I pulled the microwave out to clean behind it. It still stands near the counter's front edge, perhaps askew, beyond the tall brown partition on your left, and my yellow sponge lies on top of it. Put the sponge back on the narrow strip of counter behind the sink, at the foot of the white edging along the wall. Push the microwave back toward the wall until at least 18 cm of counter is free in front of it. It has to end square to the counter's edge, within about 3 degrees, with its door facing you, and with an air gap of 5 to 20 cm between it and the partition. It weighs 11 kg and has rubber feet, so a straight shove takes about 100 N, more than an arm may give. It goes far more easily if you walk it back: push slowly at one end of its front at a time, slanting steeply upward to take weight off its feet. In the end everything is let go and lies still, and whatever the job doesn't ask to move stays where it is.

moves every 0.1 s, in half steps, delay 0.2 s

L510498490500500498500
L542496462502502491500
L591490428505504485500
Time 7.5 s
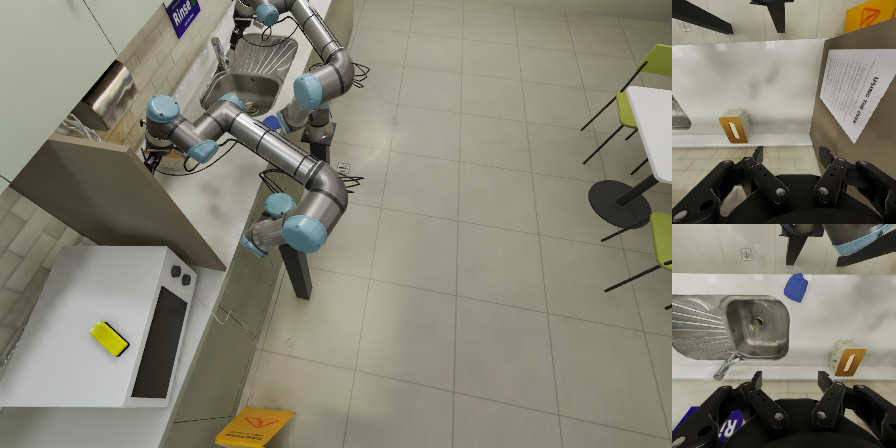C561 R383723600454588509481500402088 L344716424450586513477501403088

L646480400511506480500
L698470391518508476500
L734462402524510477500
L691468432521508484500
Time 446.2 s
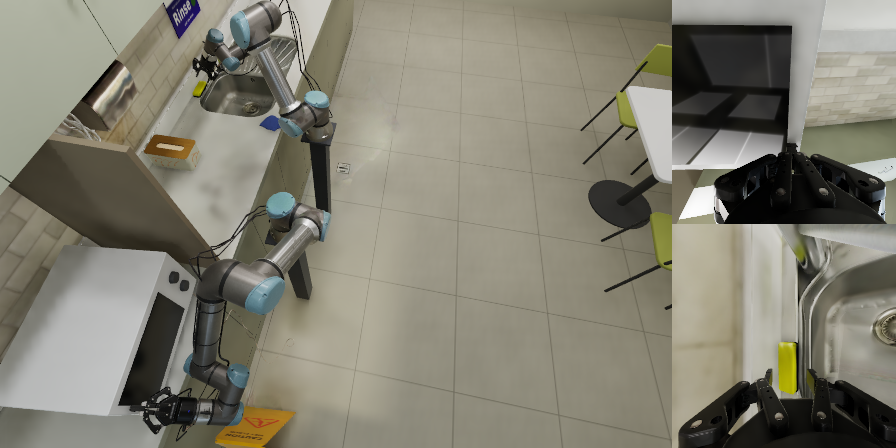C561 R306805651448585510583553483058 L344774244419442505494501400002

L500500498
L500498500
L498496500
L498494500
L498494500
L498492500
L498492500
L498490500
L498490500
L498488500
L498488500
L498488500
L498488500
L498488502
L498488502
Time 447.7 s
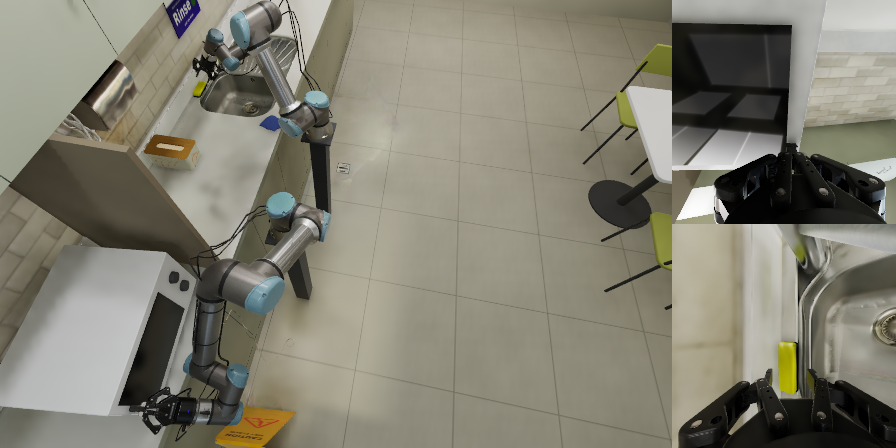C561 R306805651448585510583553483058 L344774244419442504494501400002

L498488502
L498492502
L498494500
L498496500
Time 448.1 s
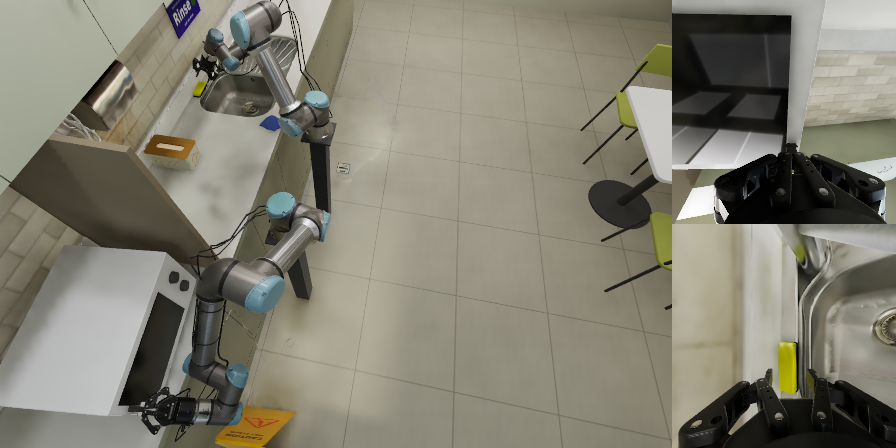C561 R306805651448585510583553483058 L344773244419442504494501400002

L496496501
L496496501
L496496501
L500500500
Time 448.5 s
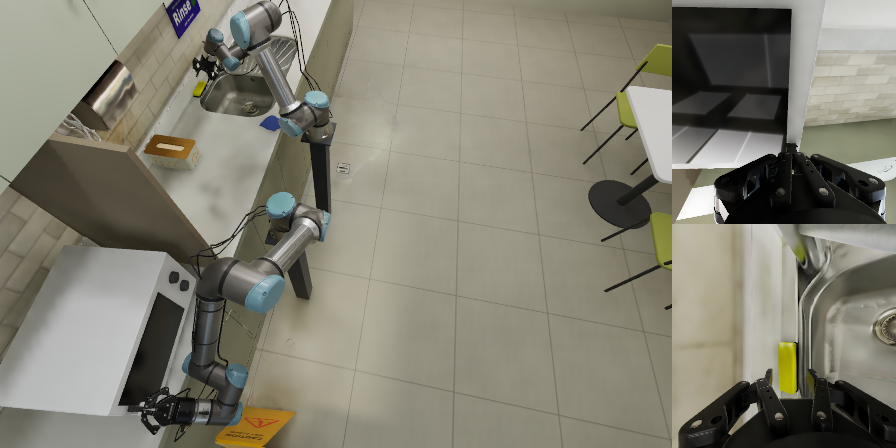C561 R306805651448585510583553483058 L344772244419442504494501400002

hold
L502510500
L504520501
L508520501
L512520500
L514518497
L516514497
L516512497
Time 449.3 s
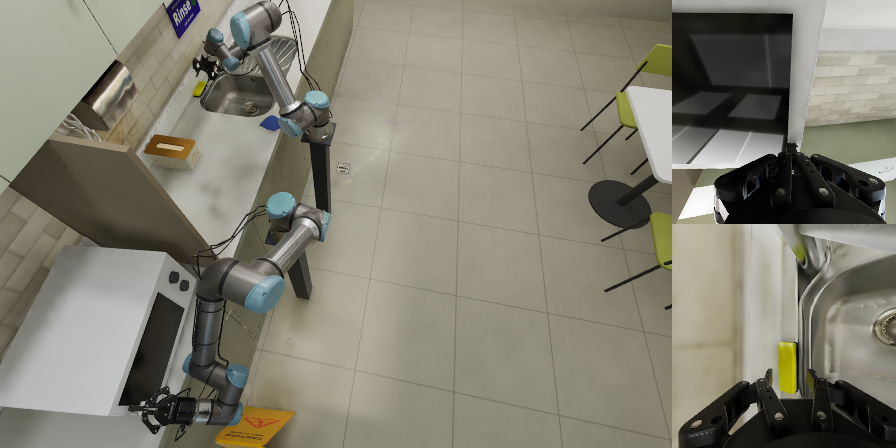C561 R306805651448585510583553483058 L344773244419442505494500400002

L516510497
L514510497
L514510497
L512510498
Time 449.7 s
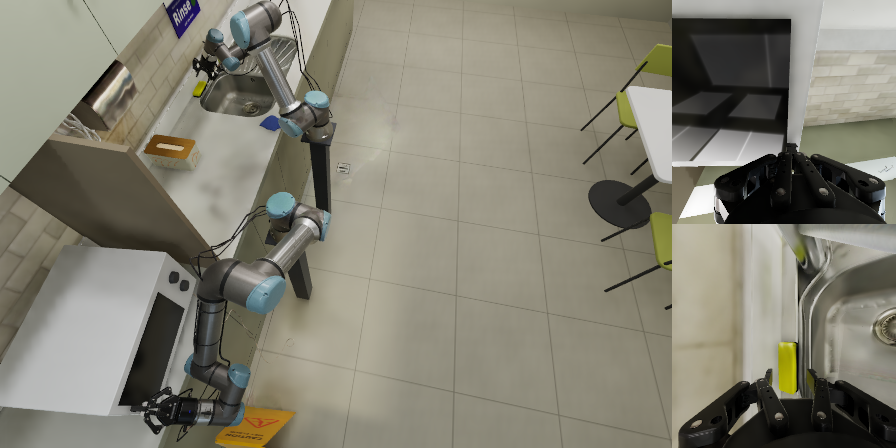C561 R306805651448585510583553483058 L345773244419442505494500400002

L512510498
L512510498
L512510498
L512510498
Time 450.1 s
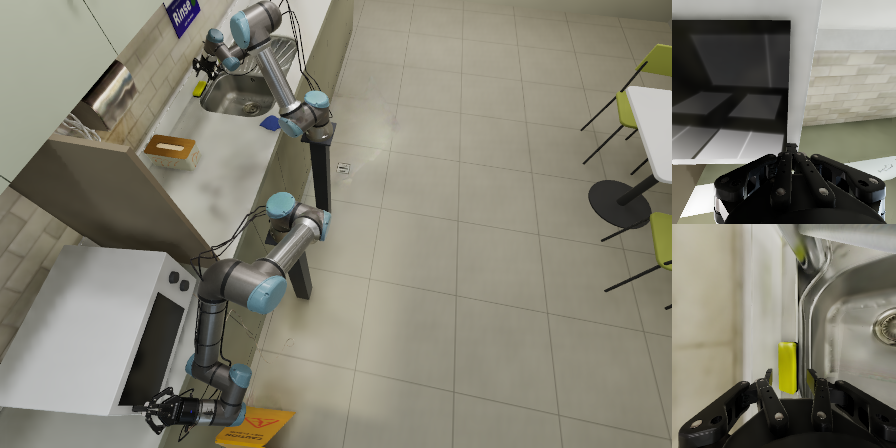C561 R306805651448585510583553483058 L347773244419442505494500400002

L512508498
L512508498
L512508498
L512508498
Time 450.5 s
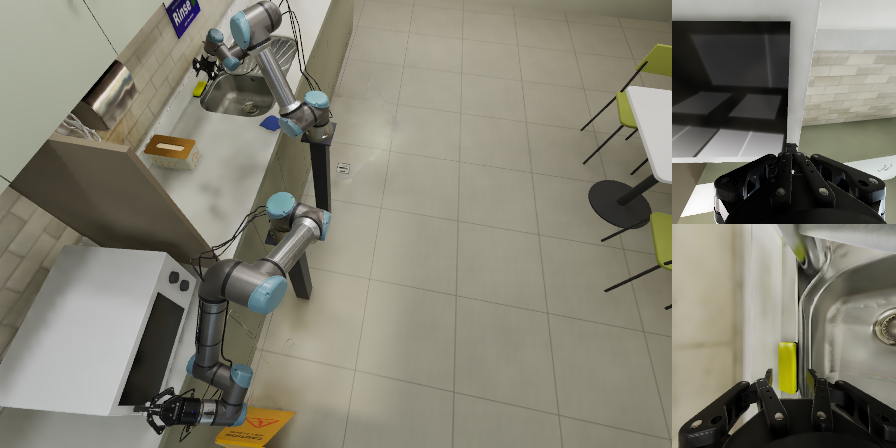C561 R306805651448585510583553483058 L348773244419442505494500400002

L512508498
L510508498
L508508499
L506508499
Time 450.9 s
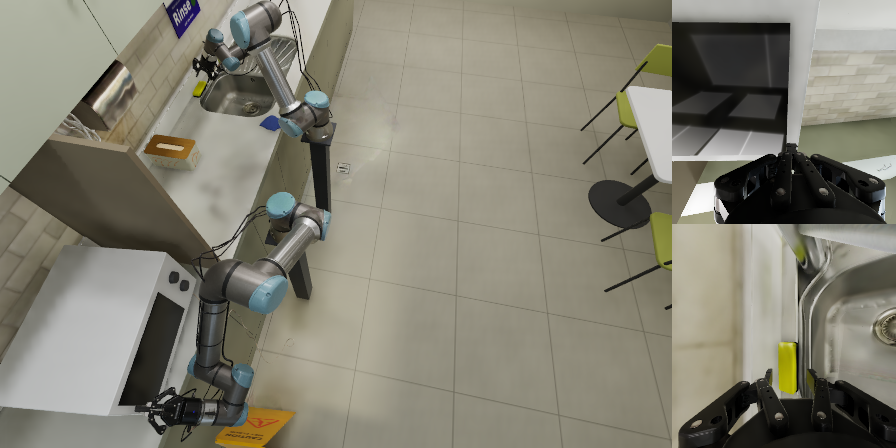C561 R306805651448585510583553483058 L349773244419442505494500400002

L504508499
L504508497
L502508498
L502506498
L500502500
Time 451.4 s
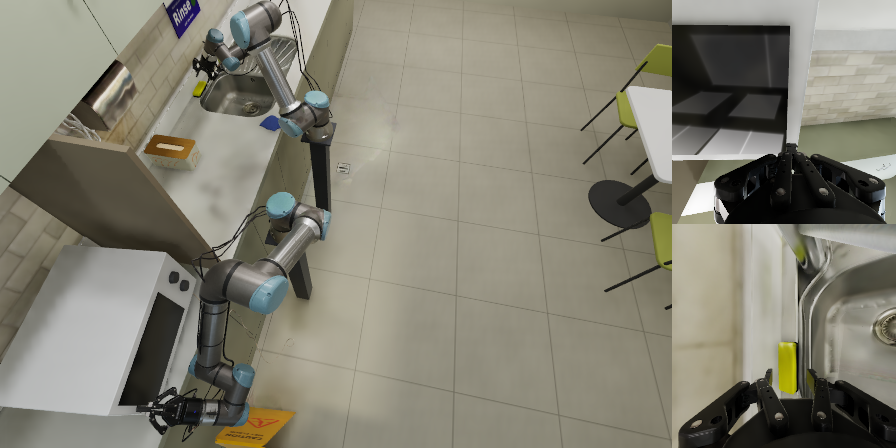C561 R306805651448585510583553483058 L349774244419442505494501400002

hold
hold
hold
hold
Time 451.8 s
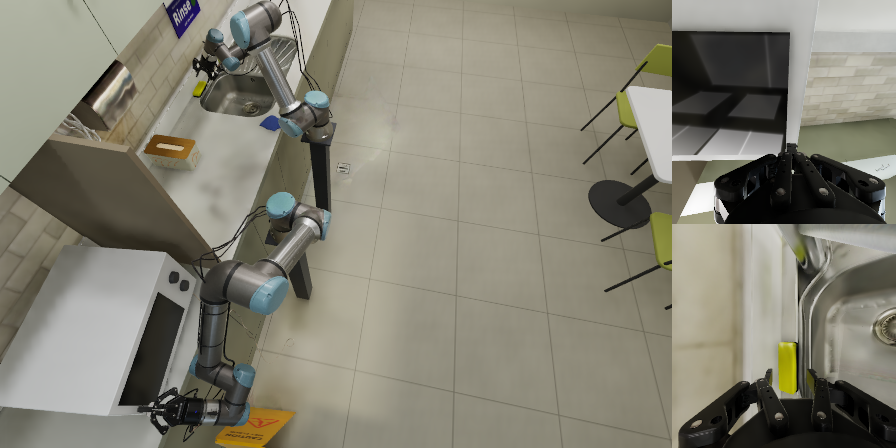C561 R306805651448585510583553483058 L349775244419442505494501400002

hold
hold
hold
hold
hold
hold
L500500500
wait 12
L505498505496502499498
L513488518482504493498
L527478534460508483498
L543474545438508471498
L559474546419506456498
